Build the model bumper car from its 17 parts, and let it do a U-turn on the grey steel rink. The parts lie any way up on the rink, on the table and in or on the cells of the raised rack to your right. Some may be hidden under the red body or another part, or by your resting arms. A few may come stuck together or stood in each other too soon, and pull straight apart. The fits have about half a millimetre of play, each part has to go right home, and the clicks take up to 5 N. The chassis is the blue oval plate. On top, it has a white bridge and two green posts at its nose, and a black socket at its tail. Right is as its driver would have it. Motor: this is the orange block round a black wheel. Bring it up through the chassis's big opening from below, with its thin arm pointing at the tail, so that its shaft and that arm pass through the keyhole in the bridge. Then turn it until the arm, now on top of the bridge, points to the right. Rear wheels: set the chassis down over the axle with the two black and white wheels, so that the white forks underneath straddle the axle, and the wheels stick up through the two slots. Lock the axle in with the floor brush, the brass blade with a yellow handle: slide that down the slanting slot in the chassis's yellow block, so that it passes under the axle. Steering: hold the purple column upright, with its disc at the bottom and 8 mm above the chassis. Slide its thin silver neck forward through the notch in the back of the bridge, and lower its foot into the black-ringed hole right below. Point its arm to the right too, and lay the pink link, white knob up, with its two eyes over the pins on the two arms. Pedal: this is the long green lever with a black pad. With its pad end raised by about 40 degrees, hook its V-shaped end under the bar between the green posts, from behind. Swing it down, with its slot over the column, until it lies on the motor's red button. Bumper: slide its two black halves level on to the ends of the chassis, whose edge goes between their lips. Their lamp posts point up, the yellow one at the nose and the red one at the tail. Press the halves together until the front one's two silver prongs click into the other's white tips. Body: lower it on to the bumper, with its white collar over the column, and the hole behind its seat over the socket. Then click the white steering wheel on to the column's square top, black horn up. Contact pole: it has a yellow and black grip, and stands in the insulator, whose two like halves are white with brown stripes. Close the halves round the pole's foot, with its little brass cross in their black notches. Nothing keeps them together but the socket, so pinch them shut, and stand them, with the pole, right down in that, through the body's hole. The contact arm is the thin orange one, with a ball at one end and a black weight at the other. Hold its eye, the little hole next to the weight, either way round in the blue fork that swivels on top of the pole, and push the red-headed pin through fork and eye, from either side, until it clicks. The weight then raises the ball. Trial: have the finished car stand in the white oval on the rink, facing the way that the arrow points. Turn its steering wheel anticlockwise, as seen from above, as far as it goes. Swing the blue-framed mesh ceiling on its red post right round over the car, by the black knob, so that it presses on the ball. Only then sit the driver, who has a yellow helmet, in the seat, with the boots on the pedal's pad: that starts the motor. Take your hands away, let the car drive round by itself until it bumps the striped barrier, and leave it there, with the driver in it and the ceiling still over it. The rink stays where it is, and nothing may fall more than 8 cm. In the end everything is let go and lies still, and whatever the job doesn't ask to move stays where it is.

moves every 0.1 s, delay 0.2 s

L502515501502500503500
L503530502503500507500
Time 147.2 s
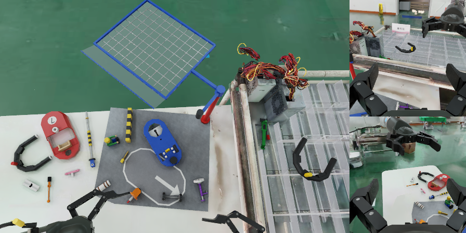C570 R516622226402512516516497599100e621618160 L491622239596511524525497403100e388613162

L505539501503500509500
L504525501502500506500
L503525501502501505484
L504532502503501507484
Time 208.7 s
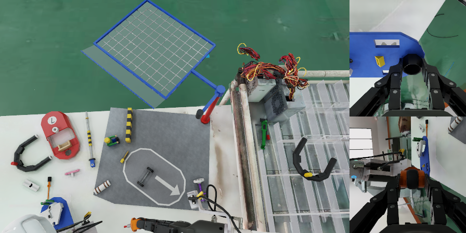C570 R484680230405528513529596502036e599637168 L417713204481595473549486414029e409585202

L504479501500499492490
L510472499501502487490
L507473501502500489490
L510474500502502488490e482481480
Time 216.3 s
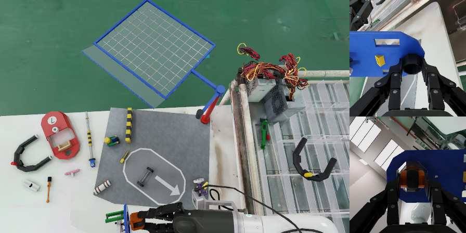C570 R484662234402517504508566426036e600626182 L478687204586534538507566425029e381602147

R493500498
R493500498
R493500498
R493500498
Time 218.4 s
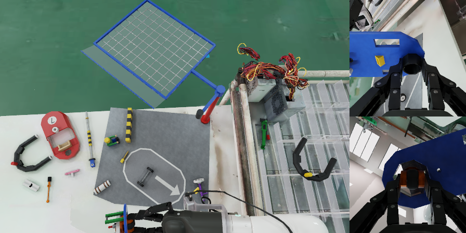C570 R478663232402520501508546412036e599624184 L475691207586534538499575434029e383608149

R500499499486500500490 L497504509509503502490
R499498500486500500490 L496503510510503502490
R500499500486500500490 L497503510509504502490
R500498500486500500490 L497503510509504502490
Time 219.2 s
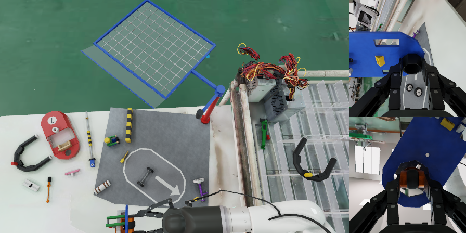C570 R478662231402520494507504400036e593621192 L471695215587531538488589457029e389618155

R500486488486499501490 L496488499509504502490
R501486489486499501490 L498488500509504502490
R501487488486499501490 L497488499509503503490
R500491493492499501490 L498492499505502501490
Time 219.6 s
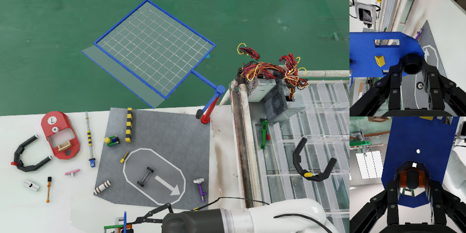C570 R478658226402516488509483402036e593620193 L469692215588529537482593469029e389618155

R500497498 L501496499
L501498501
L501498501
L501498501
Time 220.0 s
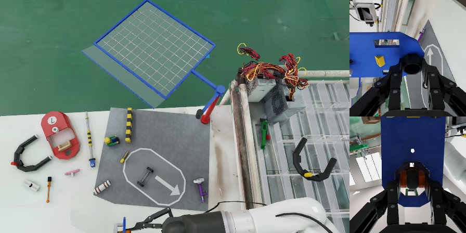C570 R478656224402514486510476403036e593619193 L468690214588529537481594473029e388617155

L501498501
L501498501
L501498501
L501498501
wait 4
R500500500500500500514
R500500500500500500509
R500500500500500500507
hold
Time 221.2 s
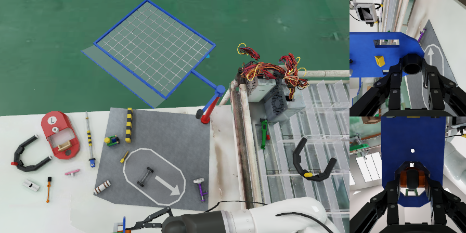C570 R478655224402514486510476403043e593619193 L469689214589528536481594473029e388617155

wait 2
R507499501
R514498502
R524497504501502499500
R530496506501503499500
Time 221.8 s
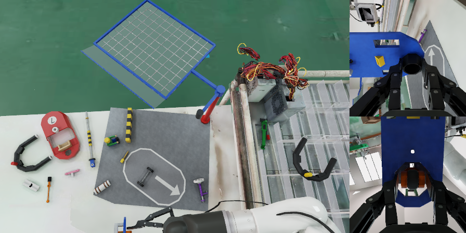C570 R481655224402514486510476403044e594619193 L469690214589528537481594473029e388617155

R523503511508503498500
R511508513516501498500e508491501
R506512514519500498500e503492503
R507513516517500498500
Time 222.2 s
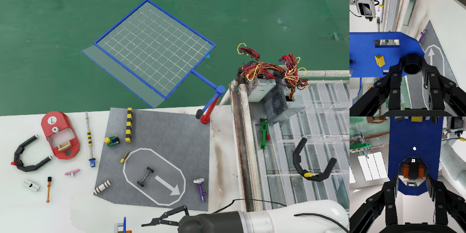C570 R489656226402518490508489401044e598617191 L469690214589528537481594473029e388617155

R507514515517500498507
R505513512518499497507
R505513514518499497510
R507513515518500497506
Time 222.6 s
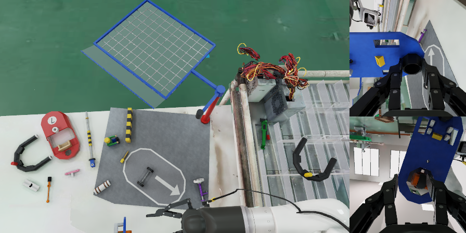C570 R491661232403523494510515402049e599615192 L469690214589528537481594473029e388616155

R506513514517499497508 L501493492500507504490
R506513514517499497506 L502486484500515507490
R506514513517498496508 L500485489502518509490
R505512514518498496506 L501489494502517510490
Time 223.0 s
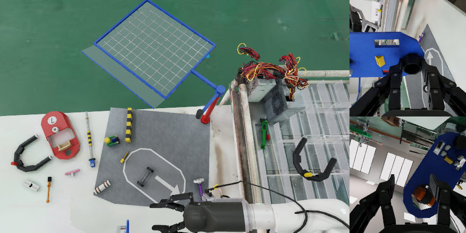C570 R493666237404528499513540409058e599615192 L470687211590533528474593475029e387612158

R506514515518498496508 L503493501503516512490
R507513515518498496506 L501497508505516513490
R507514514517498496508 L501500516506515514490
R506513513517497496506 L504503520506514514490
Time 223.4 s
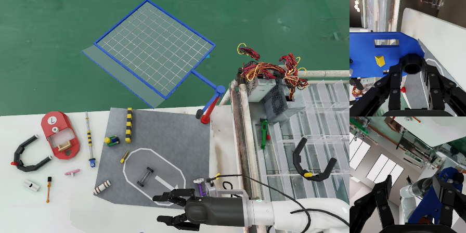C570 R495671242406534503520562424067e599615192 L470684211588546508455588487029e385600168

R507515514516497495508 L505505526508512515490
R505513514517497495506 L504508529508511515490
R505512515517497495508 L504510532509511515490
R507512514517497495506 L505512535509510516490
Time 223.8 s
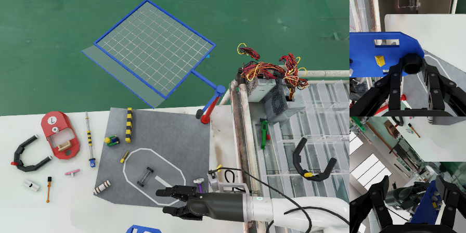C570 R497676247408538507528577443076e598615192 L471686221578563499437578503029e389592178

R505509509509499497500 L503507521506506509490
R504508508509498497506 L503507522507506509490e510496514
R506511510513497495505 L500514528508506513490
R504509509510498496500 L505507527508505509490
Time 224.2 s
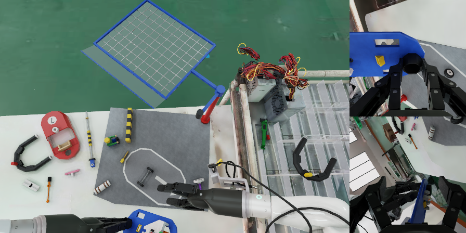C570 R499680250410542511535585460082e598615192 L472690230566575498426565516029e394587188

R505508510510498497506 L503508526507505509490
R506511511513497496505 L499515529508506512490
R503509508509497496500 L504509527508505509490
R504509508509497496506 L503510526508505509490
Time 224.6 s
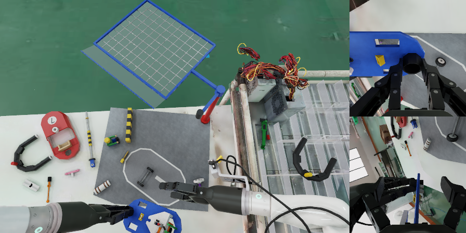C570 R501683254412545514541588477089e598615192 L473694242554584503419551529029e399585194

R504510511513496495505 L500515530509506512490
R504508509510498496500 L503510527508505510490
R504509509510497496506 L503510526508505510490
R507512511513495494505 L500516530510506512490
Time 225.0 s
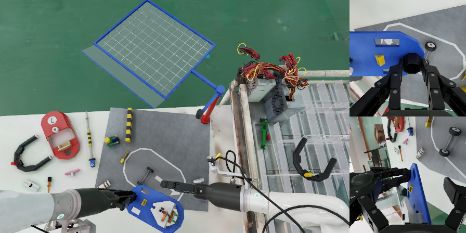C570 R502686257414548517547588492094e597616193 L475698252543590509415536539029e407582201

R504509508509497496500 L502511524508505509490
R503506510510497496500 L503511524509506509490
R505510512514495494500 L500515530511507512490
R504508508509497496500 L502509522508506508490
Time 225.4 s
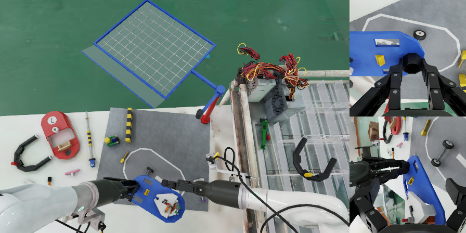C570 R504690261416551519553584510098e596616193 L474704261530594517414519547029e414580206

R503508508508497496500 L504509518508505506490
R505510509510496495500 L499513521508504508490
R504509509509497495500 L502511517507506507490
R504508510509497495500 L503510512505504503490e507512503
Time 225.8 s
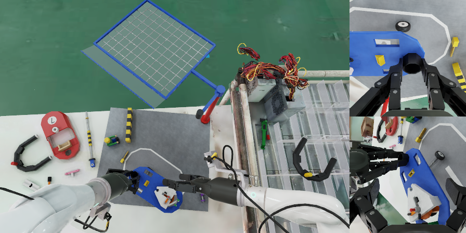C570 R505694264419554522558577526098e595616194 L474710268520595526416503554029e420581209

R505508509510496495500 L501512506503502502490e501515500
R505508509508497496500 L500512503
R502505506505498497500 L500506505
R502505505505498497500 L501501505
